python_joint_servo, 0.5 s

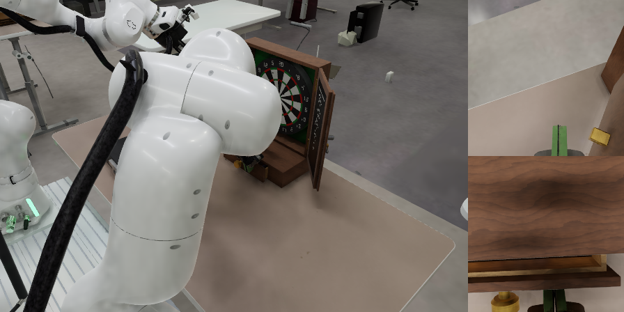R joints 14 19 22 -116 -26 144 56, 542 -56 45, 26 1 -97, 1 -100 0, 0. L joints 30 -17 -42 -133 -40 161 38, 611 277 261, 64 -20 -74, -30 -95 1, 1. Camera -81 -697 720, 54 61 -58, 75 -66 0
right.servo_j([0.239, 0.324, 0.381, -2.027, -0.460, 2.514, 0.970])
right.gripper.move(0.000)
left.servo_j([0.532, -0.297, -0.738, -2.324, -0.697, 2.802, 0.667])
left.gripper.move(0.001)

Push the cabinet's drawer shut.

right.servo_j([0.239, 0.355, 0.373, -1.981, -0.464, 2.498, 0.955])
